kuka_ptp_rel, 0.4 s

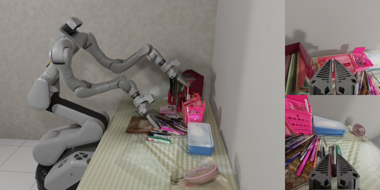R joints -49 25 -18 -96 -3 -57 -54, 570 -134 65, 61 -44 -66, -32 -90 30, 23. L joints 15 10 6 -96 -22 79 9, 769 199 248, 77 -9 -64, -12 -99 0, 8. Camera 634 -1767 880, -9 93 -34, 99 10 0

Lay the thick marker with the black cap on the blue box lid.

R: PTP_REL {A1 1.91, A2 -1.02, A3 2.00, A4 4.13, A5 0.81, A6 3.00, A7 0.97}
R: GRIP(25.7)
L: PTP_REL {A1 -1.02, A2 0.86, A3 0.27, A4 1.54, A5 -4.36, A6 -0.41, A7 4.04}
L: GRIP(0.0)
